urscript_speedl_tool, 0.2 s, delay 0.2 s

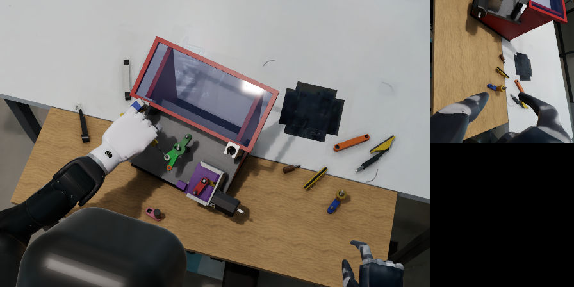R 247 1096 275, -27 60 75, 26 -71 66, 35, tips 2 88 169, 1 142 182, -12 97 120, -32 101 120, -51 103 119. L -141 1163 545, 9 88 47, 73 -38 57, 11, tips -13 113 154, -13 152 160, 5 116 106, 20 117 104, 41 119 105. Camera 1315, 0 91 41, 100 0 0

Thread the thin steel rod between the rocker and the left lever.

speedl(in_tool([0.000, 0.000, 0.000, 0.00, 0.00, 0.00]), a=5) # right
rq_move(140) # right
set_thumb([0.000, 0.000, 0.000]) # right
set_index([0.000, 0.000, 0.000]) # right
set_middle([0.000, 0.000, 0.000]) # right
set_ring([0.000, 0.000, 0.000]) # right
set_little([0.000, 0.000, 0.000]) # right
speedl(in_tool([-0.004, -0.001, -0.001, 0.01, -0.08, 0.04]), a=5) # left
rq_move(255) # left
set_thumb([0.000, 0.000, 0.000]) # left
set_index([0.000, 0.000, 0.000]) # left
set_middle([0.000, 0.000, 0.000]) # left
set_ring([0.000, 0.000, 0.000]) # left
set_little([0.000, 0.000, 0.000]) # left
